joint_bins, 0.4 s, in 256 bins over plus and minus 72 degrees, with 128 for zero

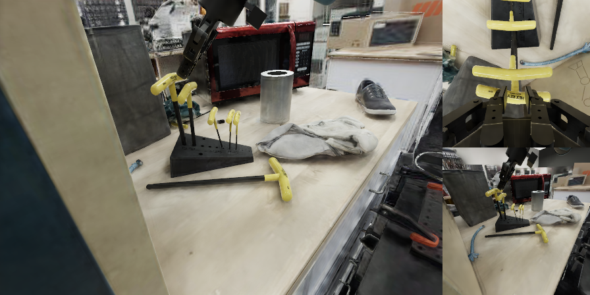R joints -166 -68 86 -142 -74 159, 678 371 225, 46 39 -80, -64 77 0, 26. Camera 295 643 293, 65 -59 -49, -70 -71 -7

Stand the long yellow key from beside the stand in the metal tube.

129 117 156 113 128 126 77
